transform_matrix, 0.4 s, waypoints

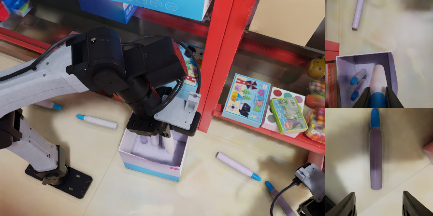R 162 -338 116, 13 14 -98, 81 -59 2, 47. L 148 34 281, 5 -42 -91, -100 -5 -3, 16. Camera -78 -51 811, 45 19 -87, 39 -92 0
right matrix: 0.579 0.806 0.127 0.162 0.794 -0.592 0.138 -0.338 0.186 0.021 -0.982 0.116; gripper: 0.047
left matrix: 0.029 -0.998 0.047 0.148 -0.906 -0.046 -0.420 0.034 0.422 -0.030 -0.906 0.281; gripper: 0.016

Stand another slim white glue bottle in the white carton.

right matrix: 0.609 0.792 0.042 0.153 0.787 -0.610 0.093 -0.337 0.099 -0.024 -0.995 0.076; gripper: 0.048
left matrix: 0.006 -0.998 0.055 0.147 -0.906 -0.028 -0.421 0.033 0.422 -0.047 -0.905 0.279; gripper: 0.000
